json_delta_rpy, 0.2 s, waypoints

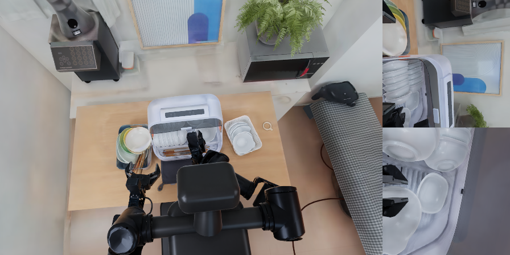R 418 -15 82, 84 -5 -54, 5 -98 18, 22. L 257 229 279, 95 -16 -26, -16 -99 -1, 107. Camera 44 30 1294, 32 -2 -95, -9 -100 -2

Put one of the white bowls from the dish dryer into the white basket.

{"right": {"position": {"x": 0.9, "y": 1.2, "z": -0.9}, "rotation": {"roll": -0.3, "pitch": -0.5, "yaw": 0.4}, "grip": 0.00}}
